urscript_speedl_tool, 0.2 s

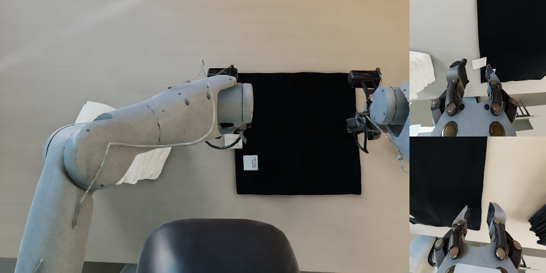R 380 1237 232, -7 100 0, 100 7 2, 41. L 61 1203 229, 7 100 0, 100 -7 0, 39. Camera 1271, 0 99 17, 100 0 0

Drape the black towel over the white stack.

speedl(in_tool([-0.004, 0.001, 0.005, -0.01, -0.02, 0.06]), a=5) # right
rq_move(170) # right
speedl(in_tool([-0.003, 0.023, 0.066, 0.00, -0.01, 0.01]), a=5) # left
rq_move(170) # left
